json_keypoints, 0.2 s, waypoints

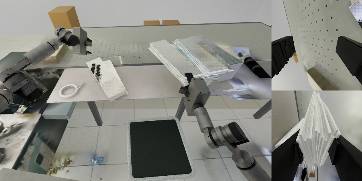R 618 -165 147, 99 11 -1, 1 2 100, 32. L 913 452 122, 77 2 -64, -64 -2 -77, 72. Base. Head 8 46. Camera 125 8 550, 69 11 -72, 14 -99 -2
{"right": {"points": [498.4, -177.4, 148.4, 617.4, -165.0, 120.9, 618.0, -164.2, 172.8]}, "left": {"points": [821.5, 449.2, 199.4, 883.9, 451.2, 87.1, 942.9, 452.7, 157.5]}, "base": [0.0, 0.0, 0.000], "head": [0.139, 0.800]}

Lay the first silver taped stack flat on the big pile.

{"right": {"points": [498.6, -179.3, 150.3, 617.8, -167.3, 138.3, 618.1, -167.0, 158.3]}, "left": {"points": [821.6, 449.4, 199.5, 883.9, 451.2, 87.1, 943.0, 452.8, 157.5]}, "base": [0.0, -0.1, 0.000], "head": [0.138, 0.798]}
